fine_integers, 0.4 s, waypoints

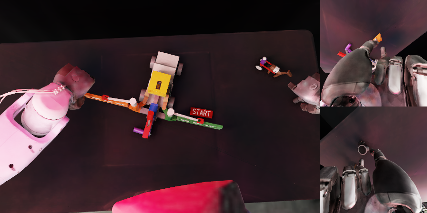R 401 -460 56, 7 -31 -95, -98 -21 0, 37, tips -54 -66 200, -50 -112 201, -28 -75 101, -8 -76 93, 11 -84 84. L 479 227 135, 9 19 -98, 94 -34 2, 16, tips -45 82 193, -44 106 191, -28 79 97, -7 80 91, 12 87 82. Camera 240 24 946, 20 -2 -98, -11 -99 0
40106,-46024,5587,22715,-18336,3688,3661,-5385,-6564,20005,-4998,-11220,20078,-2824,-7465,10094,-831,-7572,9257,1129,-8387,8371,47861,22725,13453,-24757,-17394,-2779,1643,-4528,8234,19292,-4385,10603,19127,-2764,7876,9660,-690,8022,9070,1244,8668,8217

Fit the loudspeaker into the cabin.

40244,-46760,1543,22731,-18332,3696,3635,-5392,-6558,20007,-5001,-11229,20080,-2824,-7465,10094,-831,-7572,9257,1128,-8387,8371,47885,22734,13469,-24757,-17386,-2771,1848,-4499,8308,19259,-4380,10589,19121,-2776,7893,9638,-685,8015,9079,1243,8669,8216
